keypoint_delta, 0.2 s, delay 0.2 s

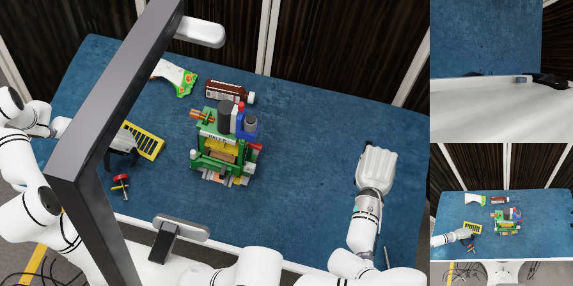R 363 1221 640, -14 84 52, 27 -48 84, 51, tips -14 69 142, -26 134 141, -27 81 80, -45 84 77, -63 89 72. L -276 1447 750, -5 84 -53, 88 30 38, 56, tips 12 67 143, 25 138 142, 30 85 81, 49 88 78, 67 93 74. Camera 1502, 0 87 50, 100 0 0

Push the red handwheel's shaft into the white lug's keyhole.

R500500500498503494502497506t500500500i500500500m500500500l500500500 L504515488509500502497499498i500499500r500500500
